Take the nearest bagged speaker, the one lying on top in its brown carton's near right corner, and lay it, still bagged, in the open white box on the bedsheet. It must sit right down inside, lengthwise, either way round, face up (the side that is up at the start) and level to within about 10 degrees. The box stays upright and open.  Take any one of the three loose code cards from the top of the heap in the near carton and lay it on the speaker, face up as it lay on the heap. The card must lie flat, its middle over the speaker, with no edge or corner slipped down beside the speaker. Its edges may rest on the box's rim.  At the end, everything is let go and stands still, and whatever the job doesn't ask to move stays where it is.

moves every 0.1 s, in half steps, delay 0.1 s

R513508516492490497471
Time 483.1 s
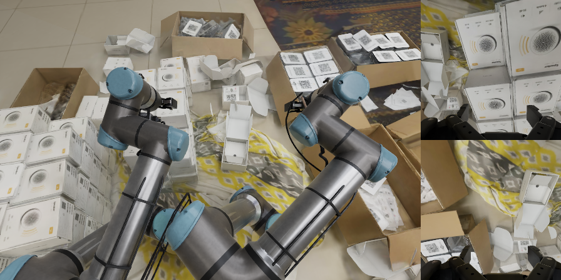C558 R580662380502587549400501504087 L450661386504586550400501507088

R528514532486480493471
R556528564473458487471
R577538592462442481490
R598550616452426476482
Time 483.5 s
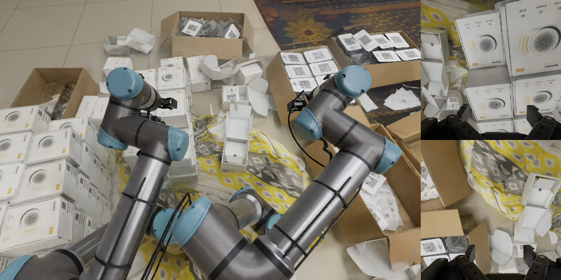C558 R583663384501590544400503496069 L450661386504586550400501507088

R613558632444416473500
R621564643440408472500
R626566650437404471500
R630568653436402469500
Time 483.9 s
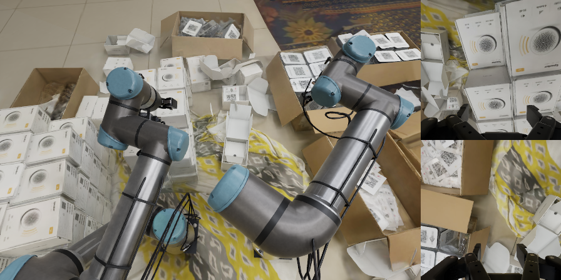C558 R596670399500597524408509462059 L450661386504586550400501507088

R630568653434402470500
R630568655434402470500
R630568655434402470500
R630568655434402470500
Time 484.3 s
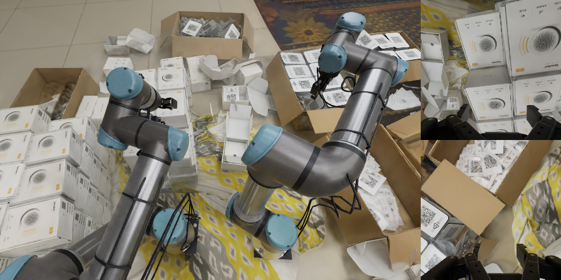C558 R612677417508600498432504427059 L450661386504586550400501507088

R632566654434402470500
R632566654434402470500
R633564656434402470500
R632568654436404469500
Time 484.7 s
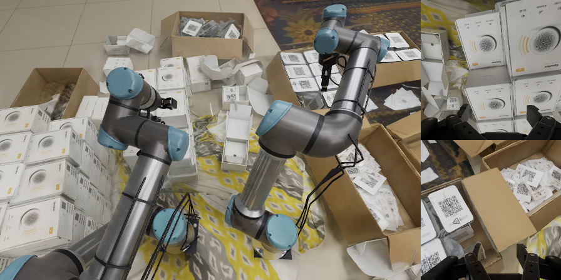C558 R628685435526594478466488407059 L450661386504586550400501507088

R633570652436406469500
R630582633447422474500
R627592615457436478500
R622606589471458486500
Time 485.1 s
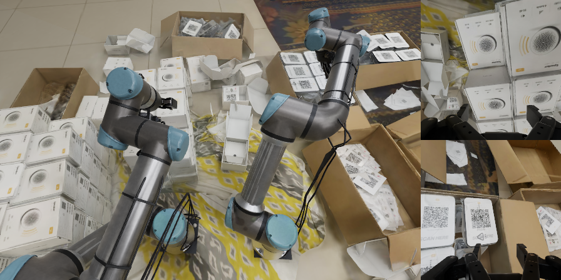C558 R645694453547583470500465406059 L450661386504586550400501507088

R616616570482474492500
R598604547490486496500
R582590532495494498500
R555562519
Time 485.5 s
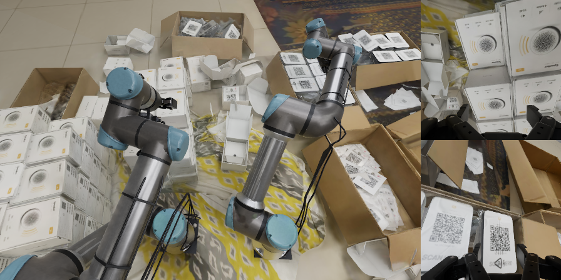C558 R658706462555577469511456411059 L450661386504586550400501507088

R535540512
R520522507
R512510504
R507506502
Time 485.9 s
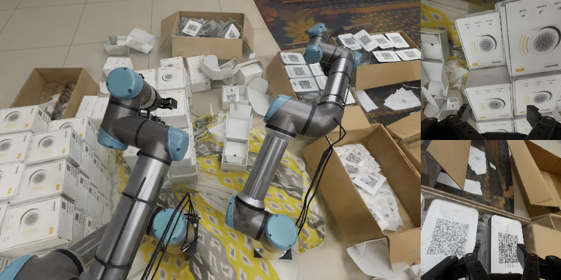C558 R663712464556577469512456411059 L450661386504586550400501507088

R504502500
R504502500
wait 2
R515516490
R528530478502502499500
R538546472
R543550468
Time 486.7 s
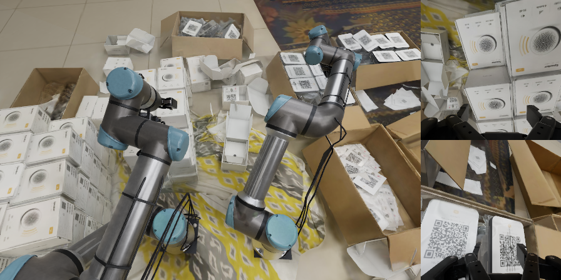C558 R665715464556577469512456411059 L450661386504586550400501507088

R540548471
R537546474
R532540479
R529536482
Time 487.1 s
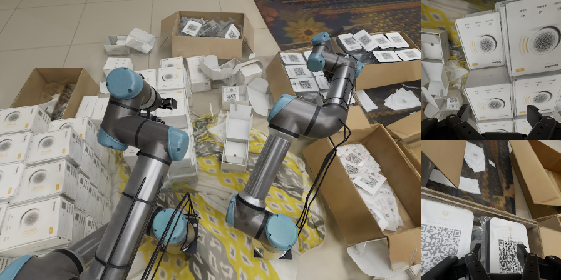C558 R670721460556577469511456411059 L450661386504586550400501507088

R521526487
R514516492
R509508494
R505502496
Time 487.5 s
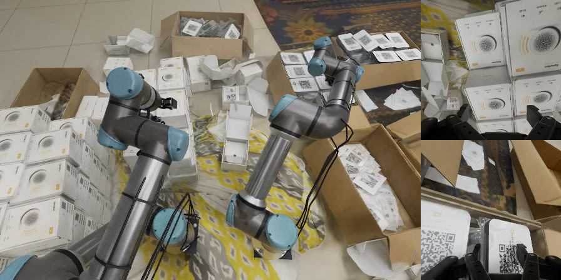C558 R673724459556577469511456411059 L450661386504586550400501507088

hold
hold
hold
hold
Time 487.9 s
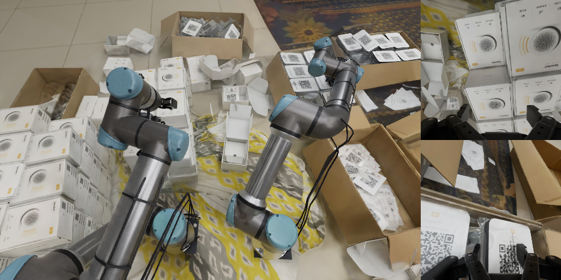C558 R673725458556577469511456411059 L450661386504586550400501507088

hold
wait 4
R498500501499500498460
R499498498497500499460
R496490501495500498460
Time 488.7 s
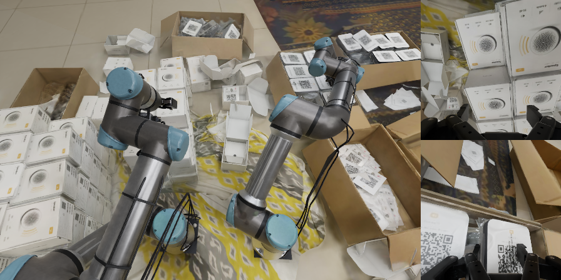C558 R673724458556577469511456411059 L450661386504586550400501507088

R494484507490500497490
R500500500500500500460
R500500500500500500460
R502506499502500499461
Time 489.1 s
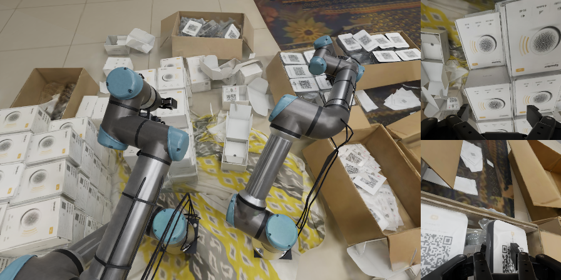C558 R673723458556576468511455411040 L450661386504586550400501507088

R499506498503500501461
R499506498501500502461
R499506498
R500506500
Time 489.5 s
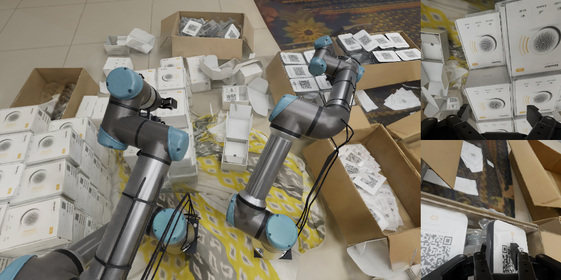C558 R673723458557576469511456411040 L450661386504586550400501507088

R500506500
R500506500
R498498501496500500490
R498492501488502498490
R497486503486502497490
R495482504483502496463
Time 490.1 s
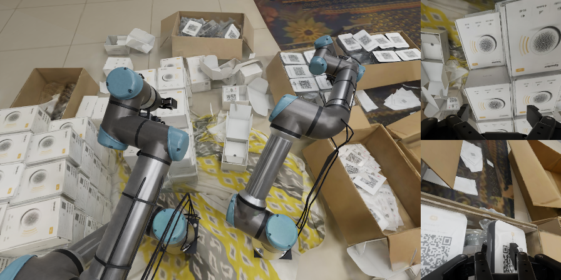C558 R673722458556576467510454412037 L450661386504586550400501507088

R496468506485502495465
R496456506488500496468
R496424506490500497471
R496398506493500498475
